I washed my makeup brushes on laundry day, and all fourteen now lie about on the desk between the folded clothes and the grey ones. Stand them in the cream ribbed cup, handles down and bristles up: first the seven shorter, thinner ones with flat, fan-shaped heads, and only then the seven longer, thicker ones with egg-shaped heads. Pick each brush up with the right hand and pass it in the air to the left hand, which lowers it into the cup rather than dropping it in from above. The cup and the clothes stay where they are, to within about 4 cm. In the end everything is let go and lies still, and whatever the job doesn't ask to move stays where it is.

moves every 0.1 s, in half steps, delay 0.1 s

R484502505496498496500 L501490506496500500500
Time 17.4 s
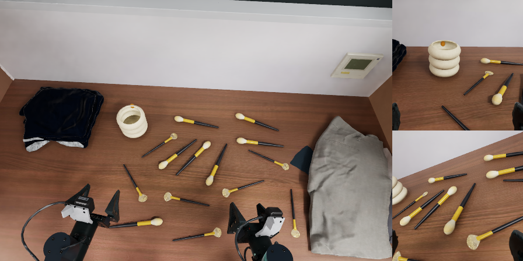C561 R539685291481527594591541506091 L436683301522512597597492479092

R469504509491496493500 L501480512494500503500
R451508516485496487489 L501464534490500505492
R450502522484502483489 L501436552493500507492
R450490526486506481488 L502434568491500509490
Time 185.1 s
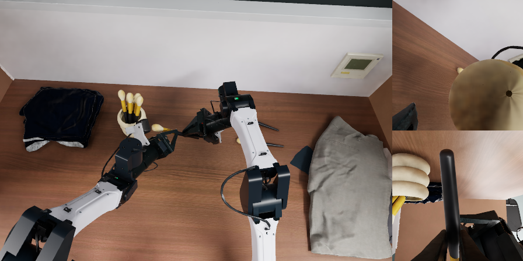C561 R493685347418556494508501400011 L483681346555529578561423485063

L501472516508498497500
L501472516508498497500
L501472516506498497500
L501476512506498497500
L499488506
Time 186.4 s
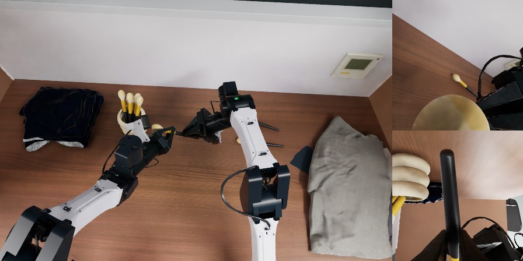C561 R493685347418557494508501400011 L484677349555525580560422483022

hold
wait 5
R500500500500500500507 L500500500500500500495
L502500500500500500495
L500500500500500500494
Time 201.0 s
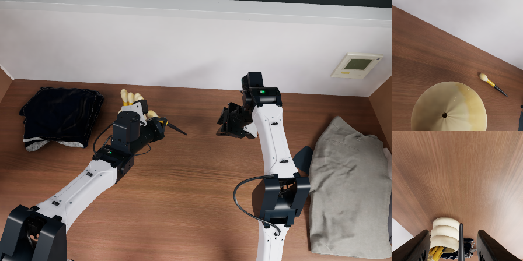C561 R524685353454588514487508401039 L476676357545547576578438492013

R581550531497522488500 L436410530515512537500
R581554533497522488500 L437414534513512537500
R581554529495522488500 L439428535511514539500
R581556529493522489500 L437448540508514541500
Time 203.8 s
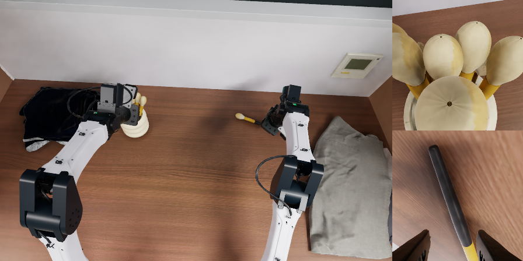C561 R574719378489592538442525422039 L446692376510575565598503481013

R499532506 L503498488
R499526506 L503496488
R501518508 L505494488
R501518508 L505492488
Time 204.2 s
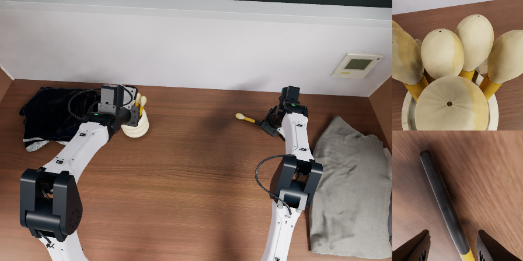C561 R573720378489592537442524422039 L446693375510575565598503481013

R501518508 L503492488
R501514508 L503492488
R501506506 L505488490
L506482495
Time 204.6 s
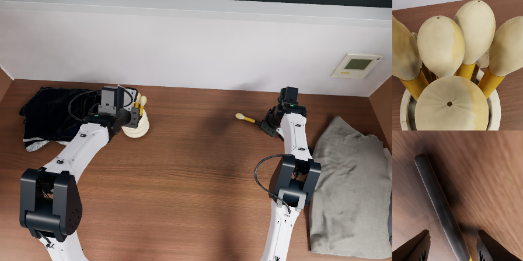C561 R573723379490593536442524422039 L446695374510576564598503481013

L504480498
L502486500
L502494500
hold
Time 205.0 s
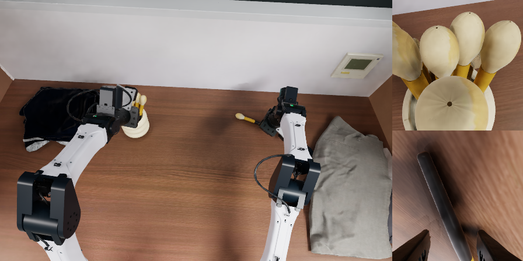C561 R573723379490593536442524422039 L446692374512575565598502480013

hold
hold
R500506500500500500461 L498502500498500500514
R500510500500500500461 L498502500498500500514
R500510498500500500485 L500496498500500500509
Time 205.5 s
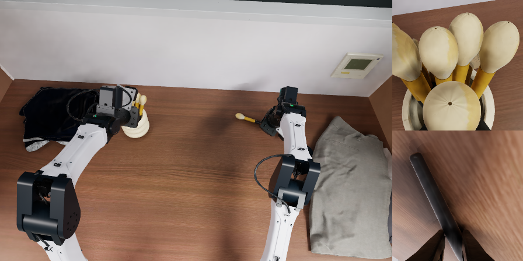C561 R574722380490592537442525423013 L447692374513575565598502479022

R499512490496500502490 L500492496
R497512488496500502490 L497480490
R497514488494500503490 L495470484
R495496486 L494460480
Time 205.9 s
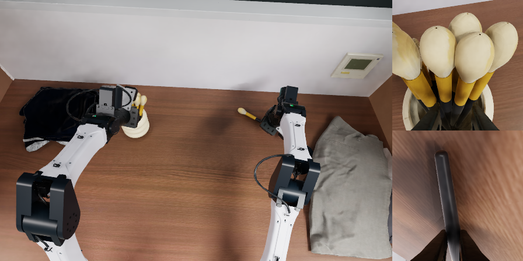C561 R574722381491592539442527423011 L446691373513575565598502479026

R493474487 L496456478502500498500
R481450486497494506490 L496456478503498490500
R469426491499488510490 L498460476505494484500
R453408496505482514490 L496466472504492480500
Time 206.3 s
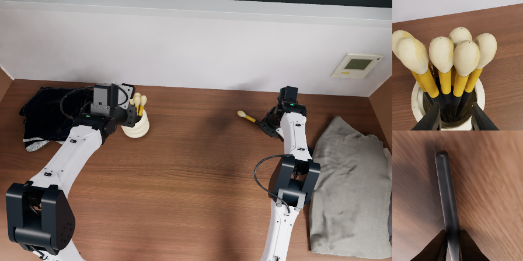C561 R572721376489594532442520421011 L447683370515573567598500478026

R444402503511476515490 L496470472504490476500
R429418492510472519490 L498470474506490473507
R423412491512472519490 L502472472506490473507
R421406489512472521490 L507476469504490472509
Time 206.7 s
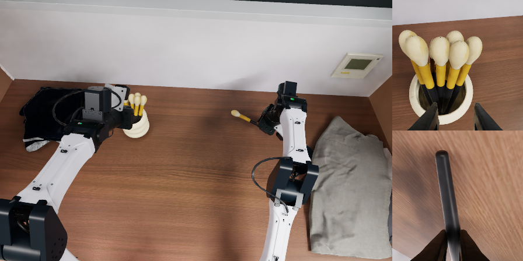C561 R566715374481594528446514417011 L447678366519569570598493480029

R416396483512472521490 L511482467504490472506
R417388487516472523490 L517488466502490472508
R415384489518472523490 L521494464502490472506
R415386487518472525490 L525500464501490470509
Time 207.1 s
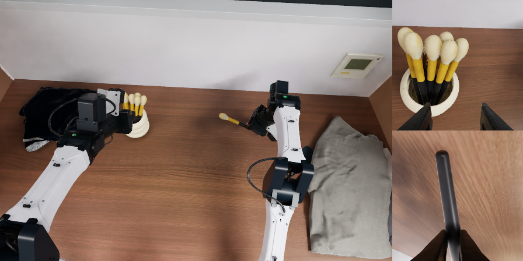C561 R553711370467592521457504410011 L449673360525562574597481483041

R412392486518474525490 L529504463499492470506
R412396484518474525490 L537508463497494470508
R412402476514472527490 L539510464499496470506
R409412470510472527490 L539512464499496470509
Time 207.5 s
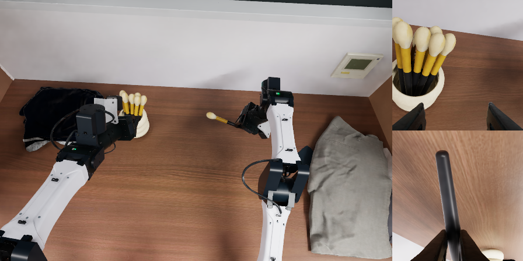C561 R540704367455588517467502406011 L452672355531555578594469485052

R409420472510472527490 L537514463498496472506
R409420474514474527490 L537514463496496472508
R409418474517474529490 L535512465497494470505
R411418468515476531490 L535512465497496470500
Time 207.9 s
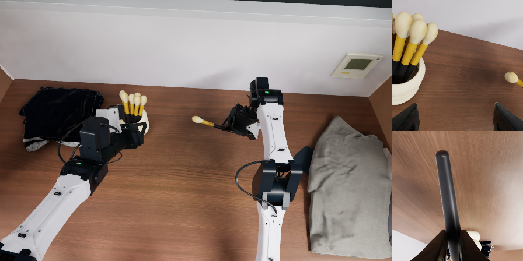C561 R527701362444583509479496402011 L458672349537548580589457485062

R411420468515476531490 L535514465495496470500
R411424466513476531490 L535514465493496470500
R409426466513476531490 L537512465495496470500
R409428466513476533490 L539510464496496472500
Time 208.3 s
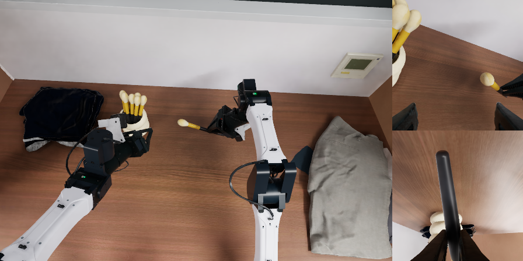C561 R513698357434575503490495401011 L463672343542540581582445484063

R411428464515478533490 L537512467494496472500
R413428463515478535490 L538516481494496472500
R412426461513480535490 L538518493494494472500
R420426463511482533490 L533524507492494475500
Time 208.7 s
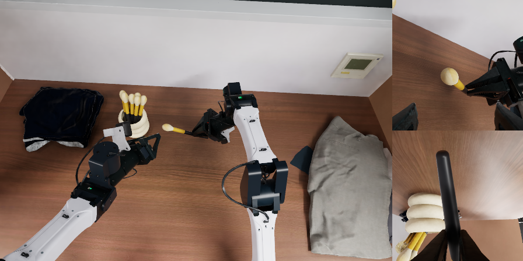C561 R501697354427568497500496400011 L469671338549533581574436481063

R429428464511484531490 L528536518488494479500
R456432474510488523490 L525548532485494487500
R477434484508494517490 L525548536485496493500
R491436491507496513490 L525534538490496497500
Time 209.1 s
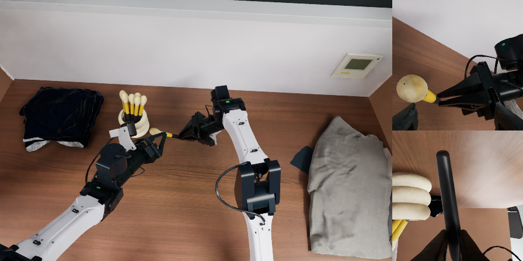C561 R490695349420560492509499400011 L475673340552528581567428482063

R495438492509498513490 L524510542498496496500
R496438496511498511490 L522500540502496496500
R497440494509498511490 L517506535
R497448494509498509490 L517508531
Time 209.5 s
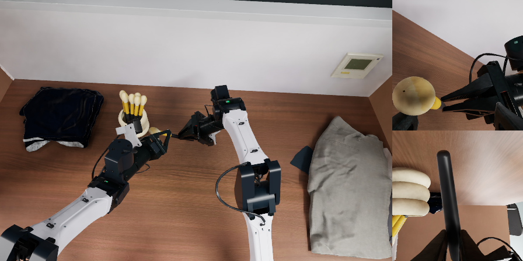C561 R489693349419558492509499400011 L478676344552529580566427483063

R498464496507498507490 L512508527
R500484498 L510510527
L506512528
R502506500 L506514528
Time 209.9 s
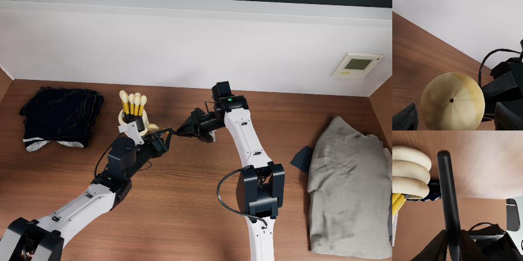C561 R488687348417555494510504401011 L479677346552528580566427483063

R500506502 L504512524
R500506502 L504506520
R500506502 L502504518
R500506502 L502502520
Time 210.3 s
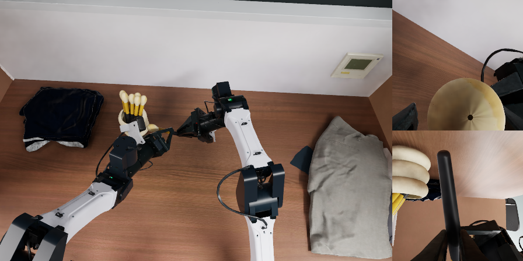C561 R488686348417555493510504401011 L479678347552529580566427483063

R500506502 L502502518
R500506502 L501504514
R500506502 L499504508
R500506502 L499502506
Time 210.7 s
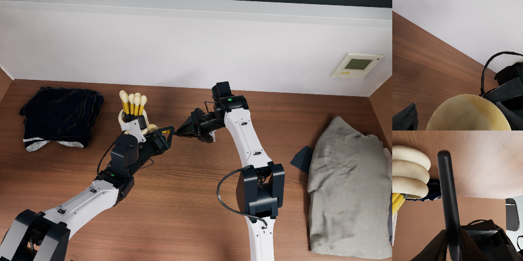C561 R488686348417555493510504401011 L480679349552529580566426484063

R500506502
R500506502
R500506502
R500504502
